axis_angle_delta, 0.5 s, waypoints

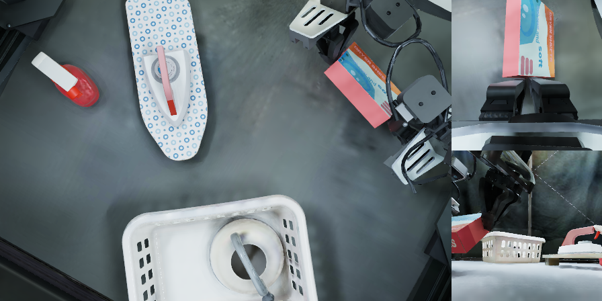R -107 79 77, 38 46 -81, -92 31 -25, 0. L -68 211 74, -26 -48 -84, -94 31 12, 0. Camera 149 23 759, -6 -3 -100, -48 88 0

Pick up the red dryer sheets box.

right position: 0.6 -0.1 0.7; rotation: -0.21 -0.96 0.20 10.2
left position: 0.6 -1.2 0.9; rotation: -0.44 -0.90 0.08 11.4
